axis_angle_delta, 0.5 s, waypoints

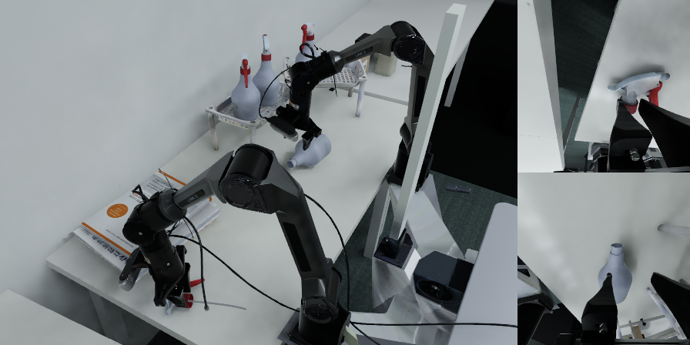R 296 -172 114, 10 -18 -98, 98 -17 13, 64. L 279 374 33, -19 -8 -98, 34 -94 1, 27. Camera -174 795 834, 41 -67 -62, -85 -52 0

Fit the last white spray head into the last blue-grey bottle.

right position: -0.7 0.0 -0.1; rotation: -0.21 0.93 0.30 1.7; gripper: 6.4
left position: -0.5 -0.1 -1.2; rotation: -0.09 0.90 -0.42 1.3; gripper: 2.0
